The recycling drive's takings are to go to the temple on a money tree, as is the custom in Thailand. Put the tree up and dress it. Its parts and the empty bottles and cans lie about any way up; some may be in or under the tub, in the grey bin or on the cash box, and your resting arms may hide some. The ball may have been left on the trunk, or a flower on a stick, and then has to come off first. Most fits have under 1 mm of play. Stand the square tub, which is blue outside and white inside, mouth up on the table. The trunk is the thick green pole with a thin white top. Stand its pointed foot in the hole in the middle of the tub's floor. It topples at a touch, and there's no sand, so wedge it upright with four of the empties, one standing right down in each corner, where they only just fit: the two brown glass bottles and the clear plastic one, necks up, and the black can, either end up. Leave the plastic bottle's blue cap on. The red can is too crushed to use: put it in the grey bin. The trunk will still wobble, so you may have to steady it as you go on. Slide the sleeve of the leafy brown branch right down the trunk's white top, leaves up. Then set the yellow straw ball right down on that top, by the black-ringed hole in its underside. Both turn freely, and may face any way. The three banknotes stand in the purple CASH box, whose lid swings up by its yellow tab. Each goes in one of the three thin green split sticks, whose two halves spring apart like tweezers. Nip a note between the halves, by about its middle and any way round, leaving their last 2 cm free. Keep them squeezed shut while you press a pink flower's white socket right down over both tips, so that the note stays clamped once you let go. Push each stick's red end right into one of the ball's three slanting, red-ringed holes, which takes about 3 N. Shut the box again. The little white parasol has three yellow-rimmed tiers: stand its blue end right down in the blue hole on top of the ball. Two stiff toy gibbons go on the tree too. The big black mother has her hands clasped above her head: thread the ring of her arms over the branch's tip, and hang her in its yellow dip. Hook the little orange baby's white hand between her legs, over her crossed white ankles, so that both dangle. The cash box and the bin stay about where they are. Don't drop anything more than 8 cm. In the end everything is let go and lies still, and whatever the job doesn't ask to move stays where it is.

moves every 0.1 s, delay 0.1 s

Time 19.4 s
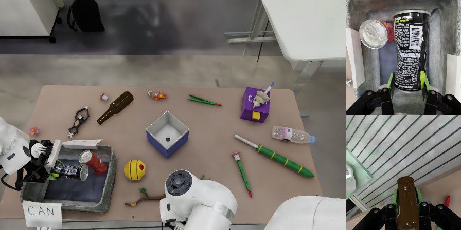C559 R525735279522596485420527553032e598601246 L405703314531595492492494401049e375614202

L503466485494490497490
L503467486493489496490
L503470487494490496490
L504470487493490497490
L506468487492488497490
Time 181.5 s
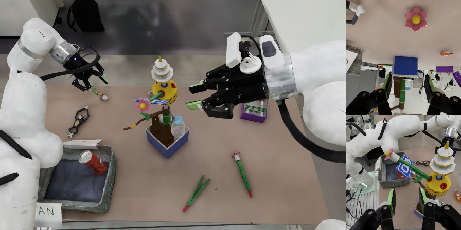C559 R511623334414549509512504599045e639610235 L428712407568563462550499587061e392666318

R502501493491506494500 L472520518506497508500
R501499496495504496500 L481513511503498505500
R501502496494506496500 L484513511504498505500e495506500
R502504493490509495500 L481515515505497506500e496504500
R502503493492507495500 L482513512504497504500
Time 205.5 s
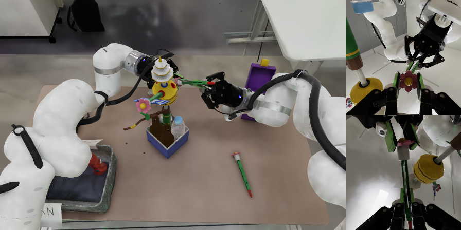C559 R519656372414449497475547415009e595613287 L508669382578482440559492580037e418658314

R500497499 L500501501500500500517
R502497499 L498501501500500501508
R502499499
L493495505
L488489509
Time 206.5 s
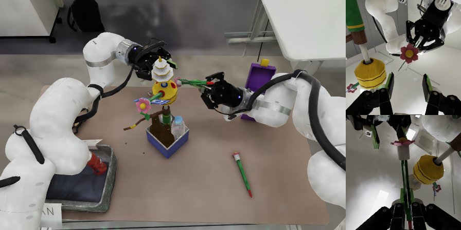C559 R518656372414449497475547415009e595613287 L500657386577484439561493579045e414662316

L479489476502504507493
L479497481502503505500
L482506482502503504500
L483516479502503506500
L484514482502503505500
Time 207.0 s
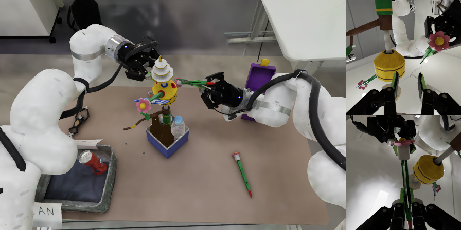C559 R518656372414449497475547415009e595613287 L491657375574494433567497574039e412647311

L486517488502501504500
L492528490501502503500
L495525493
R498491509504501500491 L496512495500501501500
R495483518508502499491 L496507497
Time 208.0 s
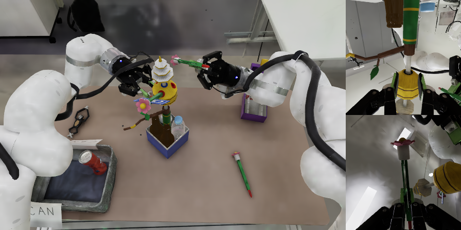C559 R514642385413452489473566430009e593617292 L486667370573499431569499573039e411642308

R488483522511501499491
R487484522512501499491
R486481523515502499491
R488485518511500498491
R486488516512500499491
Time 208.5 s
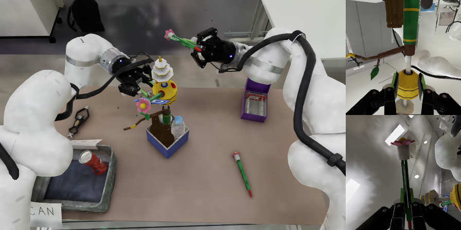C559 R508632395412458480473581448009e590623299 L486667370573499431569499573039e411642308

R486487516516501500491
R481483517518501500491
R479485515518501500491
R480490510518500501491
R481491508518500501491
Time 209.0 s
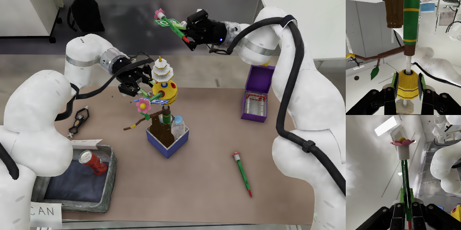C559 R499625401412464469470593477009e586633307 L486667370573499431569499573039e411642308

R482493503519500501491
R481494500518500502491
R481497496518499502491
R481499494518499503491
R483501489518498503491
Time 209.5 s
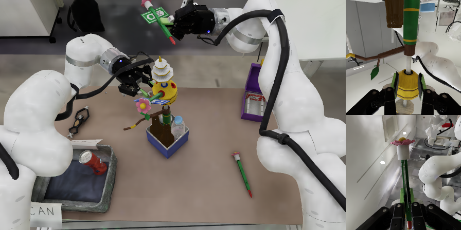C559 R489623400414473458466594509009e582644314 L486667370573499431569499573039e411642308

R484501486518498503491
R485503481518498504491
R485504478518498504491
R486505475516498504491
R489505477514499504491
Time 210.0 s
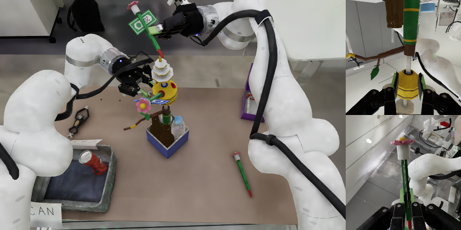C559 R482624389417482447458583537009e579648315 L486667370573499431569499573039e411642308

R493504482510499504491
R496504486508499502491
R497504488506499502491
R497503489505499502491
R497502490504499502491
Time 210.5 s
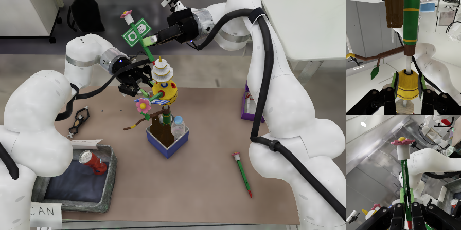C559 R479625381419486443453574548009e577641311 L486667370573499431569499573039e411642308

R497503492503499501491
R498502493503499501491
R498502493503500501491
R498502494503500501491e504494497
R498501495502500501491e504495498
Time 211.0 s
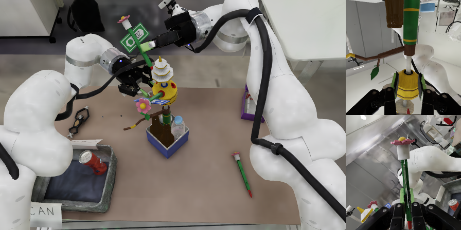C559 R478626378420488441451570551009e576639309 L486667370573499431569499573039e411642308

R499500498
hold
hold
hold
hold
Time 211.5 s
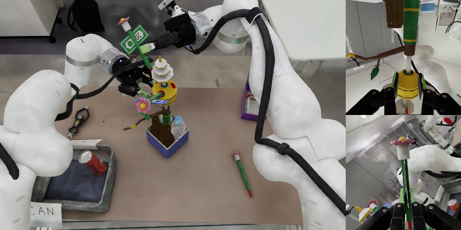C559 R478626377420488441451569552009e578637308 L486667370573499431569499573039e412641307

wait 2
R503504497501500500491 L508500492
R507508494502499500491 L515500485
R507509493 L520500481
R504506496 L517499485
R501504497 L510500489
R502503498 L507501492
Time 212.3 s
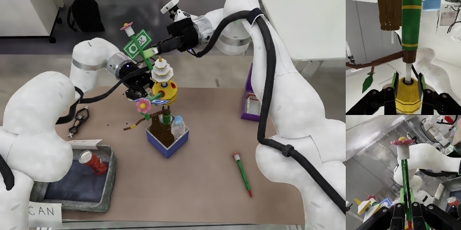C559 R480629375421488440450569553009e578635306 L493667363572499431569499572039e415636303

R502503498 L507501493
R502503498 L507500494
R501503498 L506500494
R501502498 L506500494
R502503498 L506500495
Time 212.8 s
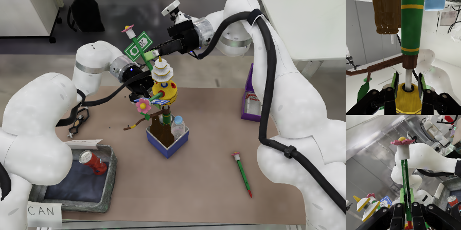C559 R481630374421488440450569553009e579633306 L496667360572499431569499572039e416634301

R502503498 L506500495
R501502499 L504500497501500501462
L502500498501500501462
L500499499500500501464
L500500500500499500474
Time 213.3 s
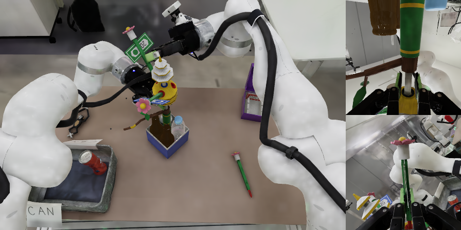C559 R481631374421488440450569553009e579633305 L497667359572500431569499572018e416633300

L500500500500499500483
L500500500500499500488
L501500500500500500488
L500499500500500500488
hold
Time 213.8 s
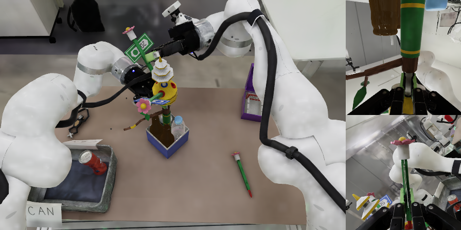C559 R481631374421489440450569553009e579633305 L497667359572500431569499572013e416633300

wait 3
R502503498
R504506496
R506508494
R505506495
R503505496
R503506496
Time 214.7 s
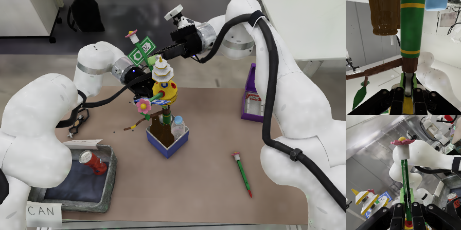C559 R483633372421489440450569553009e580630303 L497667359572500431569499572013e416633300

R503506496
R504507496 L499500501
R503507496 L499500501
R503507496 L499500502
R502507496 L498500502
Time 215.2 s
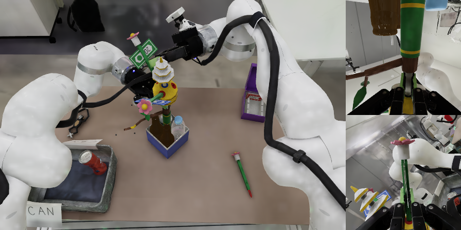C559 R484634371420488441450568553009e580629302 L498667359572500431569499572012e416633300

R502507497 L498500502
R502507497 L498500502
R502507497 L498500502
R502507497 L498500502
R502507497 L498500502
R502507497 L498500502
R502507497 L498500502
R502507497 L498500502
R502507497 L498500502
R502507497 L498499502
R502507497 L498500502
R501504498501499499524 L498500502500499500526
R500502499501499499524 L498500503500499500526
R500502499500499499523 L498500503500499500526
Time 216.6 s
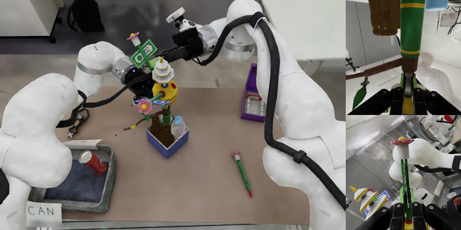C559 R484635371421490440450568553019e580629302 L497667360573500432568499573021e416633300

R500499501499500501514 L501503498500501501517
R500499501499500501506 L503504497500501500509
L501502500
R507498505 L493501508
R514496510 L488499512
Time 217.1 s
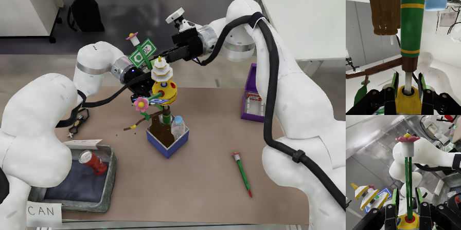C559 R484635371421489440450568553033e581630304 L496667360573500431569499573039e415634301

R523493517 L483500517
R525492518 L480500519
R526492519 L478500522
R527492520 L476499524
R517495513 L485499515
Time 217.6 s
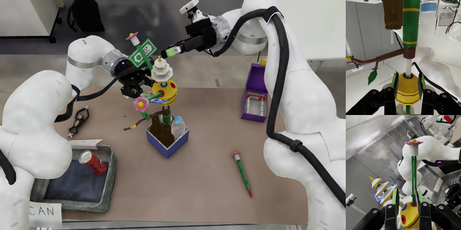C559 R497631381421489440450568553033e584634308 L485667370573500432568499573039e412638305

R510504499500499496510 L490491498502499502507
R506513488500499491510 L493482486505498503507
R512517485500499488507 L485475480509496504505
R517517485500499489500 L481477480509495504500
R515520485499499489500 L484480479508495504500
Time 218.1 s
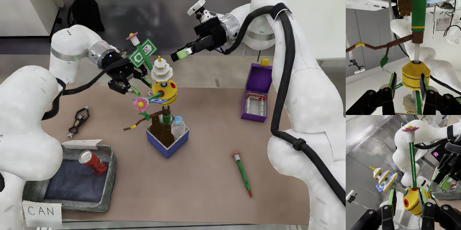C559 R504637378421501438460575552043e586631306 L478658366576510436565495576046e409630298

R512520484499500488500 L487480477508496504500
R514519484500500487500 L487479476509496505500
R515518485500500488500 L486481477509495505500
R514520485500500488500 L488482475510495505500
R514522484499501487500 L490483473511495505500
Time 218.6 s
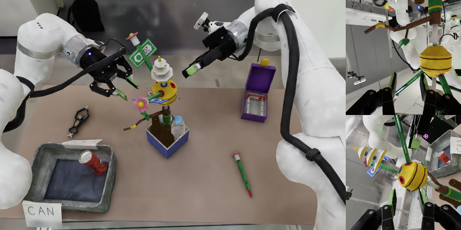C559 R512647370424518438477583551043e587624299 L470646354579527445560487579046e405613278

R513518485500501488500 L492486475510496505500
R515518484500502488500 L493487473511496505500
R517523483500502486500 L494489471512496506500
R513520485500502489500 L496492476509496505500
R512518485501502489500 L499494475509496506500
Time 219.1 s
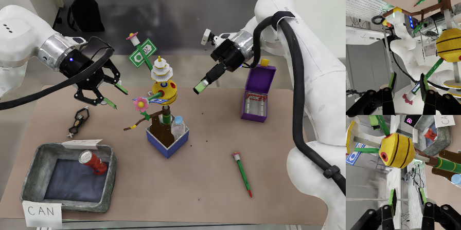C559 R520657362429535439498586552043e589616290 L467638340579545458555477580046e399604254

R515522484500503486500 L501499475511496506500
R514519485500502489500 L503499477510497506500
R512516484501503490500 L503499474510496506500
R516522484501503486500 L505506477511496507500
R514520484501502488500 L507506479509497506500
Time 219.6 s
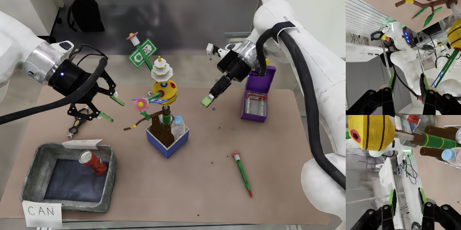C559 R528667355436552443521583552043e591610281 L468638330575560473554468578046e393603232

R512517484501503490500 L508506477509496506500
R516522485501505487500 L509512480511497507500
R515520485502503489500 L511512481510497506500
R512516484502504490500 L512512479509497506500
R515520485501505487500 L512519482510497507500
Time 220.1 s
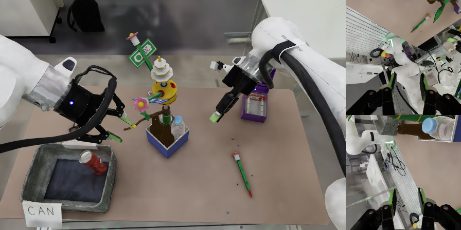C559 R535676348444564448539576552043e596605270 L473641319570571488553461575046e390606214

R514520485502504489500 L515519483509497507500
R511517485502504491500 L516518483509497506500
R514518486502505489500 L514521487509498507500
R515521485502504489500 L518525487509497508500
R512518484503504490500 L519525487509497507500
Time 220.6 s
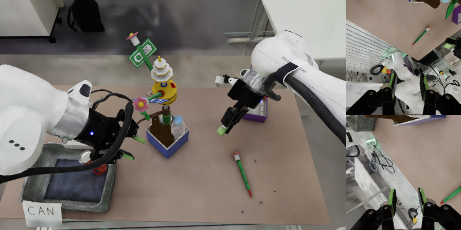C559 R543686341455577454558564550043e602603261 L483652310559580503556456570046e391611202

R514518485503505489500 L517525490509497506500
R515520485503505489500 L519528490508497506500
R513519484503506490500 L520528491508498507500
R514520485503506490500 L519528492507498507500
R516520485504506489500e506499477 L519528495507498506500
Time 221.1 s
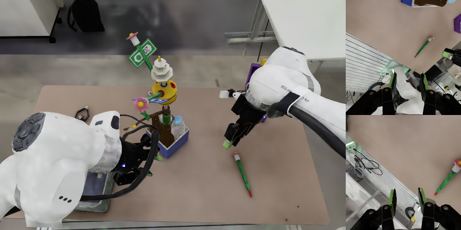C559 R550694334465585461572551547043e608602252 L491664306550585516558453566046e393614195

R515519485504506489500e505500477 L521530496507498506500
R515519485504506490500 L521530497507498506500
R515519485504506490500 L520530497506498506500
R517522483505507489500 L519529498506498505500
R519524482506507487500 L519528499506498505500
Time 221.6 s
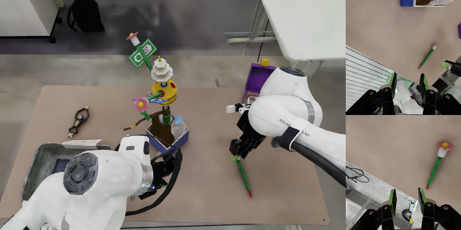C559 R559705326480594471587531540043e612602240 L503680303540587528562452562046e400614195

R514519486505505491500 L514520501504499504500
R513517487505505492500 L509513501502499503500
R514516488505507492500 L505507501
R516519486506506490500 L505507500502500501500
R507511491504503495500 L504505500
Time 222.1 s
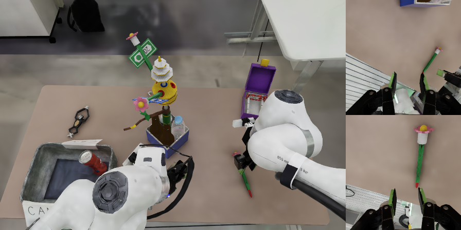C559 R567715319494598481594512532043e614603231 L508687303535588533564452560046e405614196

R506507494502502496500 L501502501
R507507495502503496500
R508510493503503495500
R506508494503503497500
R506506495502502498500
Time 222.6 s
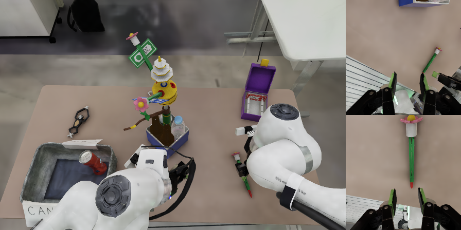C559 R570718316499599485596505528043e615604226 L508688303535587533564451560046e405614196

R505505497502502498500
R504506496502502497500
R504506495502502497500
R504505497502501497500
R503502498
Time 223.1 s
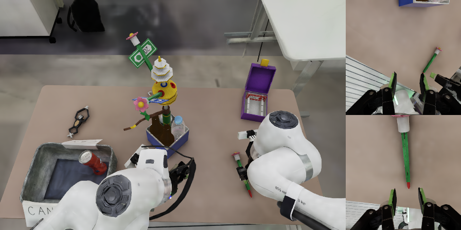C559 R572721314503599487597500525043e615605223 L508688303535587533564452560046e405614197

hold
hold
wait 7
R500509500
R500517499
R500526498
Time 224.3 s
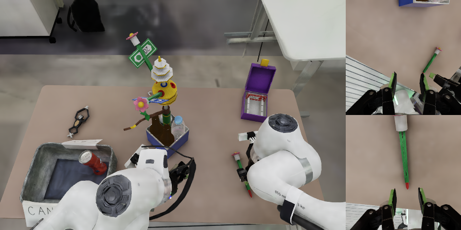C559 R573724313503599488597500525043e614605224 L508688303535587533564452560046e405614197

R500528499
R500524499
R500521499
R500514499
R500512499
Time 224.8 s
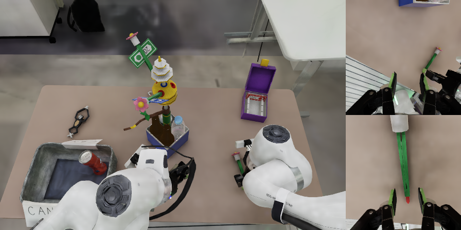C559 R573735312504599488597499525043e611603230 L508688303535587533564452560046e405614197

R500506500500501501460
R499503500500501501460
R499500500500500500461
R499500500500500500469
R499500500500500500478
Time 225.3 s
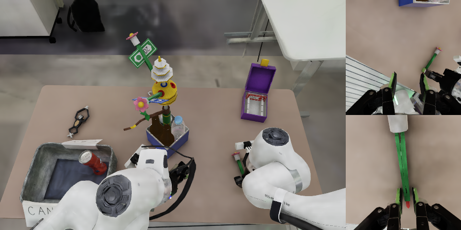C559 R573737312503599489597500524013e611603232 L508688303535587533564452560046e405614197

R500500500499500500487
R500500500499500500491
R500500500500500500491
R499500500500500500491
hold
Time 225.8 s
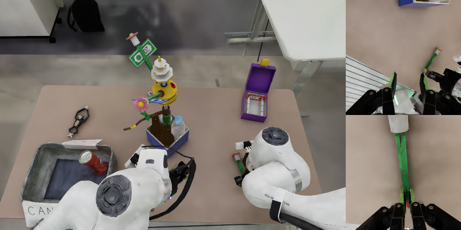C559 R573737312503599488597500524009e612603230 L508688303535587533564452560046e405614197

R500487500
R500473500500500501491
R497456498498497502491
R495451495497495504491
R489449493495493506491
R487448493495491507491
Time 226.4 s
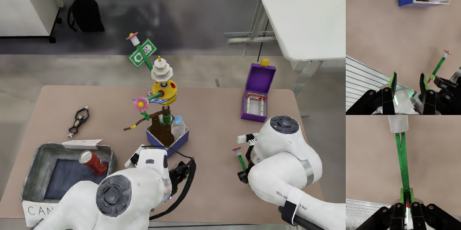C559 R571717311499599485595506531009e617606221 L508688303535587533564452560046e405614197

R484448490494490508491
R482450489494489509491
R479458487493488510491
R477463487493487511491
R474473486494487512491
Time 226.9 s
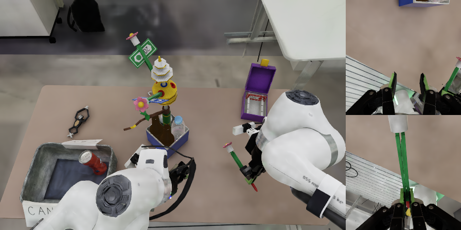C559 R561693305487595473584526549009e624608219 L508688303535587533564452560046e405614197

R474479486494488512491
R474491485495488512491
R473497486495487513491
R474509487496488513491
R474517488497489514491
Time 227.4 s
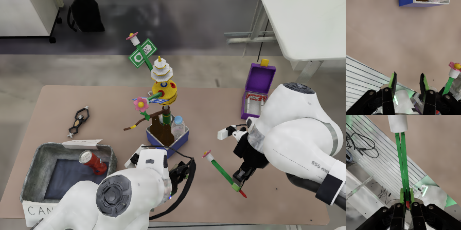C559 R547688297473587459562548562009e626607225 L508688303535587533564452560046e405614197

R478525488497490513491
R481526490498491512491
R486521494499493509491
R489518496499496507491
R493515497499496506491
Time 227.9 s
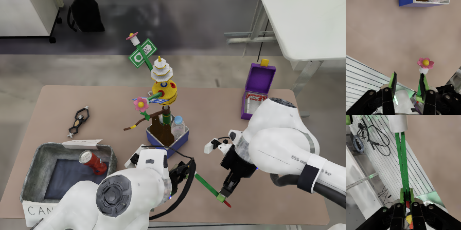C559 R538700292464580451542560568009e626606232 L508688303535587533564452560046e405614197

R495515498499497505491
R495512499500498504491
R495509499500498503491
R497507498500498503491
R497507499
